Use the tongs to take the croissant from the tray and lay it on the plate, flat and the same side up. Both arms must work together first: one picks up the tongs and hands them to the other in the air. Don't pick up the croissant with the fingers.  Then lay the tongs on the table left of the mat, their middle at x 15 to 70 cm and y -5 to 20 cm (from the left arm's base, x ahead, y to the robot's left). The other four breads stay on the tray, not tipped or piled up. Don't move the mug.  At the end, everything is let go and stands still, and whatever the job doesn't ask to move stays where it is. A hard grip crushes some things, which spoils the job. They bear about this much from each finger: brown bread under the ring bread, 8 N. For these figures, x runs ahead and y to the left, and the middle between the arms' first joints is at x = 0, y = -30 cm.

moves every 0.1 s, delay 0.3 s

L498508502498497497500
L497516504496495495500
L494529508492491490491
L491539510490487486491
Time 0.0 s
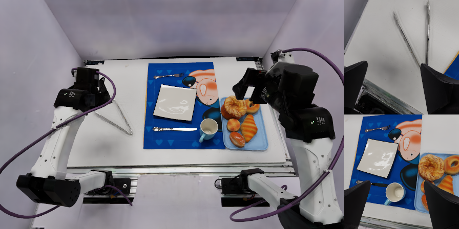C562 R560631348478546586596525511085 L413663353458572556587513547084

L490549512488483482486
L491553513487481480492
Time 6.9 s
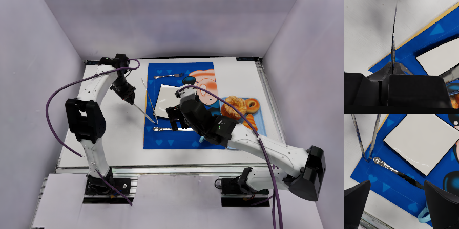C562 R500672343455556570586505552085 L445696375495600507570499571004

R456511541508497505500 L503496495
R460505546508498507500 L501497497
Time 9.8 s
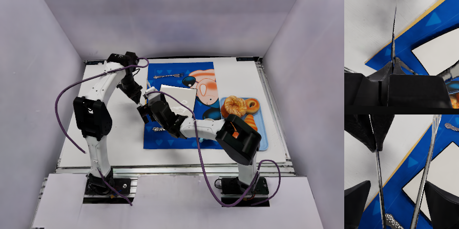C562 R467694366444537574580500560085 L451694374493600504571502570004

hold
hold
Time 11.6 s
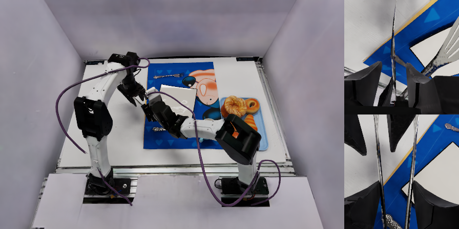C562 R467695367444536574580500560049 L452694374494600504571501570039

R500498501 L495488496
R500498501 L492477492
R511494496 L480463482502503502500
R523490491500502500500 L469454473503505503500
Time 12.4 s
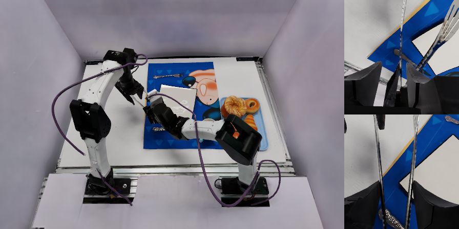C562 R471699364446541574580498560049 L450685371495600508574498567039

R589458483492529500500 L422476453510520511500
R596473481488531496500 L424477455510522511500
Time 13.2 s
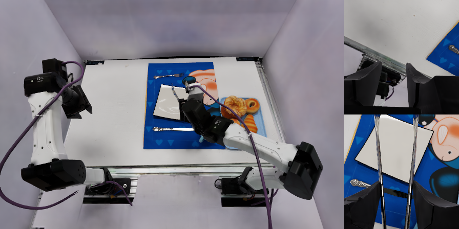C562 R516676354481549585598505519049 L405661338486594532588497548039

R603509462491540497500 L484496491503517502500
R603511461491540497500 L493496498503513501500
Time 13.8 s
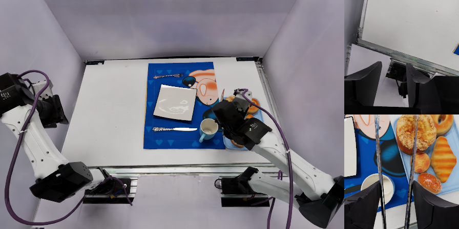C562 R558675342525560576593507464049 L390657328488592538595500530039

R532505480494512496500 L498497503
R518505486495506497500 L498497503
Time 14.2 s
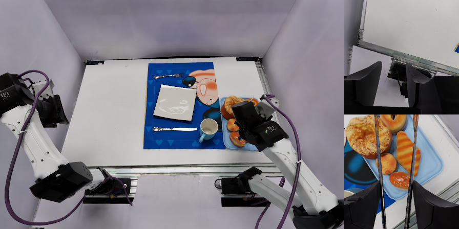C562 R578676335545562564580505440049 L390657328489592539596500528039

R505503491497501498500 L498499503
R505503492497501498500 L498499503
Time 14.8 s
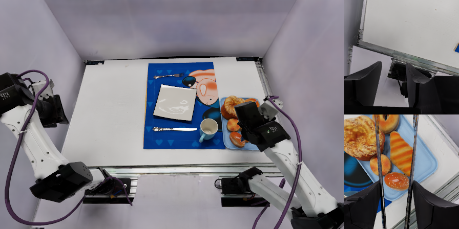C562 R580676334547563562578504438049 L391656328489591539596500527039

R505503492497501498500 L497499503
R505503492497501498500 L497499503
R505502493497501498500 L498499503
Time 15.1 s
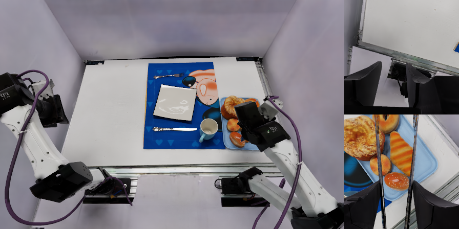C562 R580676334547563562578504438049 L391656328490591539596500527039

R504501495498501498500 L497499502
R503501497 L497499502
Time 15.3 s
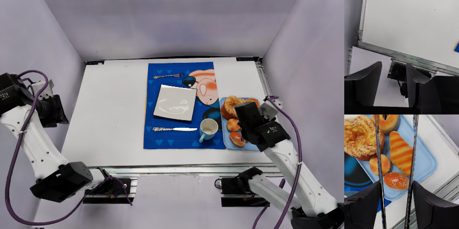C562 R580677334547563562578503438049 L391656328490591540596499526039

R502500498 L497499502
R502500499 L498499503
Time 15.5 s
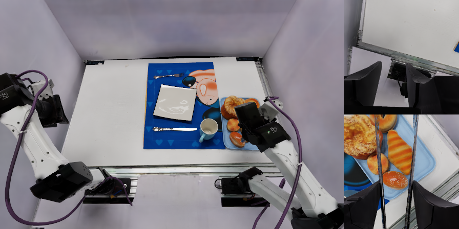C562 R581677333547563561578502438049 L391656328490591540596499526039

R502499499 L498499503
R503499500 L498500502
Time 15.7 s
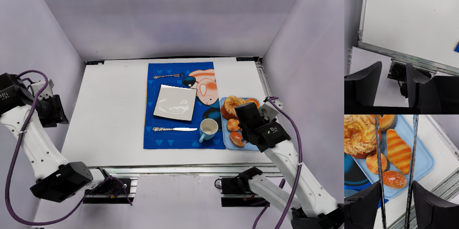C562 R581677333548564561578501437049 L391656328490591540596499526039

R502499500 L498500502
R502499500 L498501502
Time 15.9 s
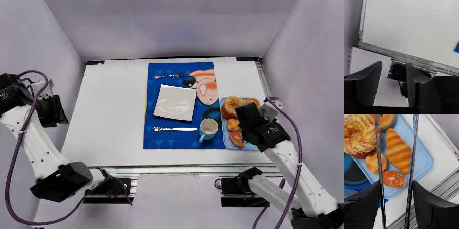C562 R581677332548564560578501437049 L391656328490591540596499526039

R502499500 L498501502
R502499500 L498501502
R502499500 L498500502
R502499500 L498501502
R502502500497501501500 L498501502
R502504500494501504500 L498501502
R501509501489502507500 L498501502
R497510502486500511500 L498501502
R492507503488498511500 L498501502
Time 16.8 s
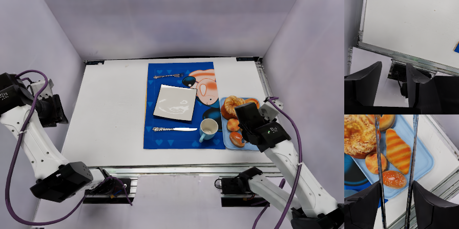C562 R582677332548564559577501436049 L391656328490591540596499526039

R490506503489496512514 L499501502
R489506502489496512514
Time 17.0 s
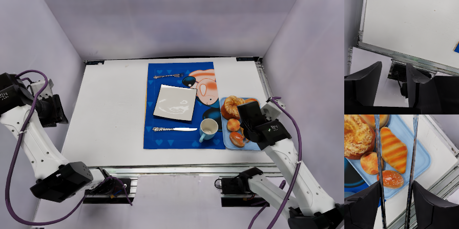C562 R584679332549568554575499433049 L390656328490591540596499526039

R491504502490497512510
R491504503490497511500
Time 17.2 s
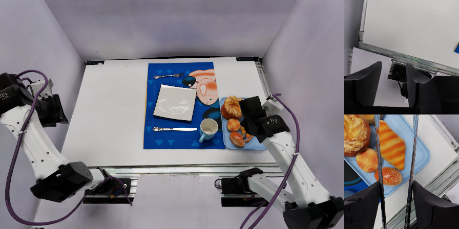C562 R584682332548574548574497432050 L390656328489591541596500526039

R490504502490496511500
R491501502494496508500
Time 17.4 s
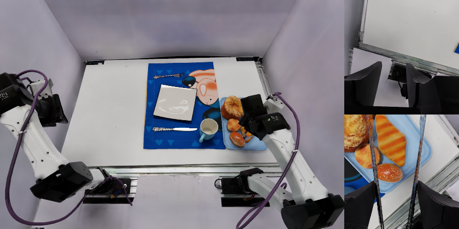C562 R584683332545578544573496432062 L390656328489591541596500526039

R491499503496496507500
R492497502499496505500
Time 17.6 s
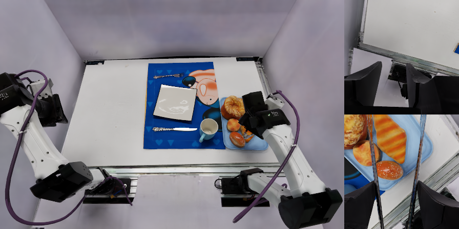C562 R583684332542582540573496432062 L390656328489591541596500526039

R493496502499496504500
R494496503500497504500
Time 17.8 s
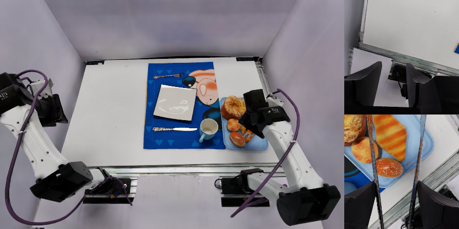C562 R583685333540584537573495432062 L390656328489591541596500526039

R494495503500497503500
R494495503500497503500
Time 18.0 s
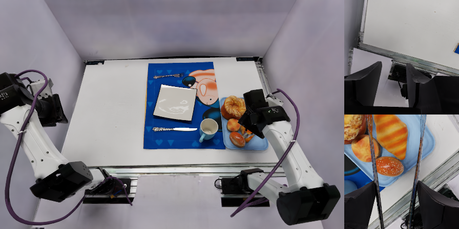C562 R583685332539585536574495433062 L390656328489591541596500526039

R494495503500497503500
R494495503500497503500
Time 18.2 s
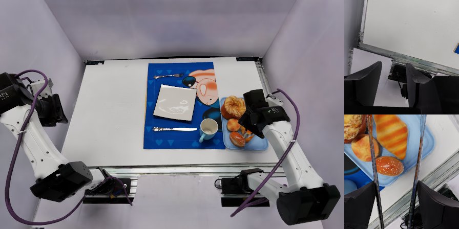C562 R583685332538585536574495433062 L390656328489591541596500526039

R494495503500497503500
R494495503500497503500
R494495504501497503500
R495496503501498503500
R496498502
R497499501
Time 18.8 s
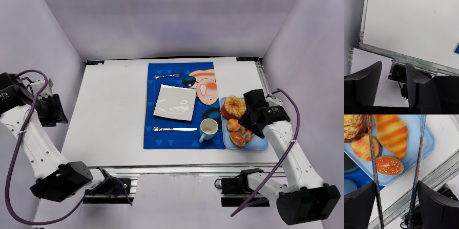C562 R582685332538585536574496433062 L390656328489591541596500526039

R498499501
R498499501
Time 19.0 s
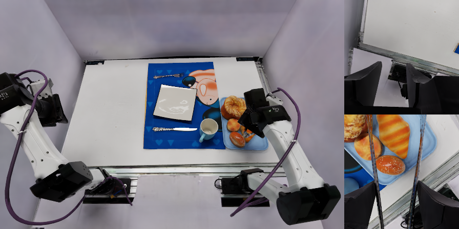C562 R582684333537585537575497434062 L390656328489591541596500526039

R498499501
R498499501
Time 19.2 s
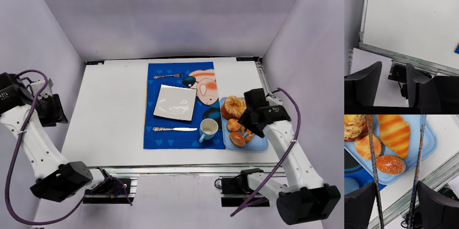C562 R582684333536586537575497434062 L390656328489591541596500526039

R498499501
R498499501
R499499501
R499499501
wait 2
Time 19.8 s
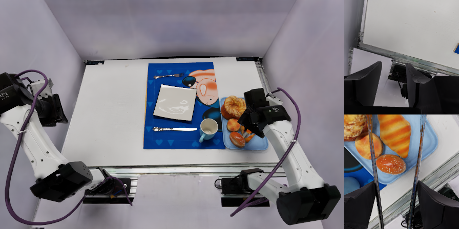C562 R581684333536586537575497434062 L390656328489591541596500526039

hold
R500506501
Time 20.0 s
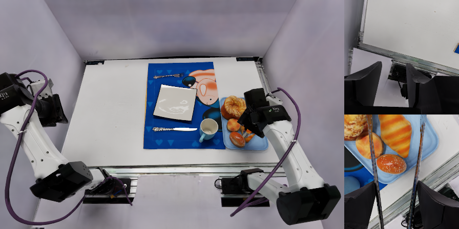C562 R581684333535586537575497434062 L390656328489591540596500526039

R500514501500499500500
R500521500
R500527500
R500521501
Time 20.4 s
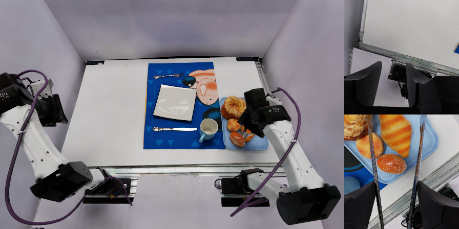C562 R581684333535586537576498434062 L390656328489591540596500526039

R500517504
R499514505503499501500
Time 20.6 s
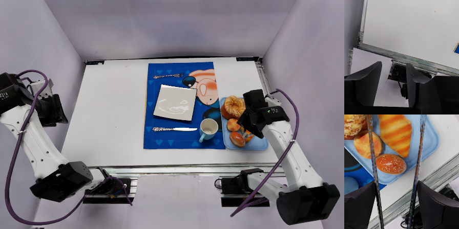C562 R581688332535587536576496435062 L390656328489591540596500526039

R500516503
R500514502
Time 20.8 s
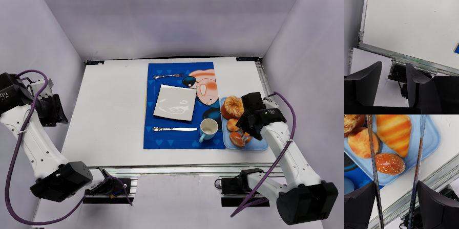C562 R581691332535587535576495435062 L390656328489591540596500526039

R500512502
R500511502
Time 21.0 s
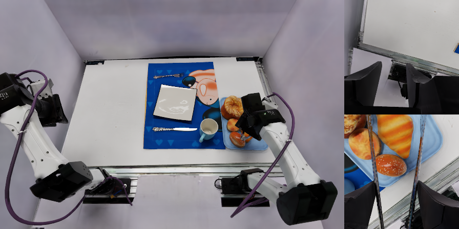C562 R581692332535587536576496436062 L390656328489591540596500526039

R500512502
R500514501
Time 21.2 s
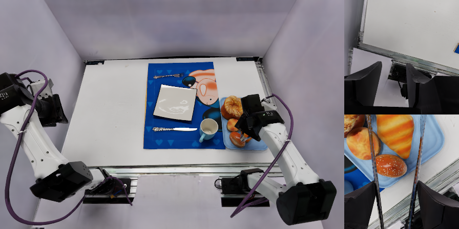C562 R581694332534587535577496436062 L390656328489591540596500526039

R500512501
R500509502
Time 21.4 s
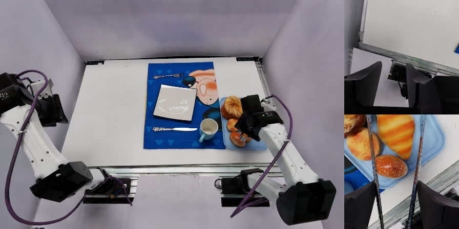C562 R581695333534587536577496436062 L390656328489591540596500526039

R500506502
R500505501
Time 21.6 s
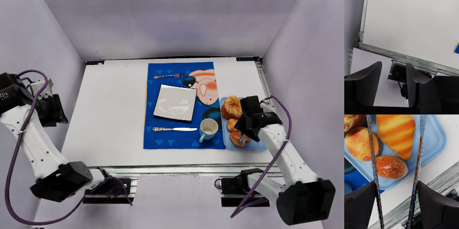C562 R581697332534587536577496436062 L390656328489591540596500526039

R500505500
R500506500
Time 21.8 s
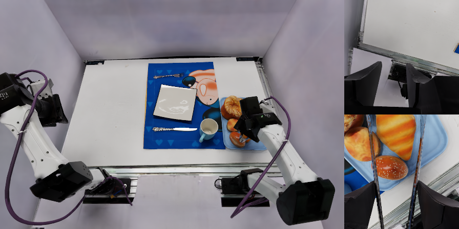C562 R581697333534587536577496436062 L390656328489591540596500526039

R500506499
R500506499
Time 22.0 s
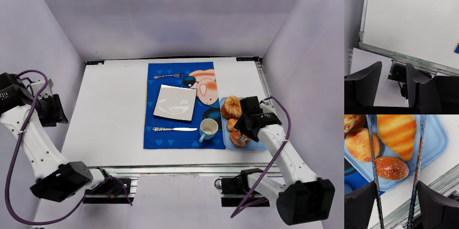C562 R581697333534587536577497436062 L390656328489591540596500526039

R500505499
R500505499
R500505500
R500505500
R500505500
R500505500
R500505499
R500504499
hold
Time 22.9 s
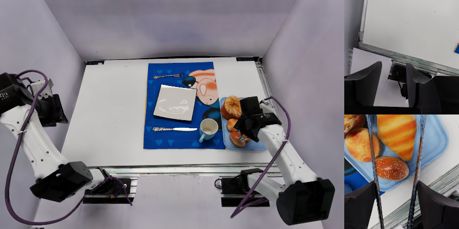C562 R581698333534587536577497436062 L390656328489591540596500526039

hold
hold
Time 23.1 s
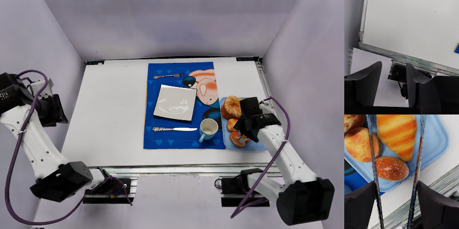C562 R581698333534587536577497436062 L390656328489591540596500526039

hold
hold
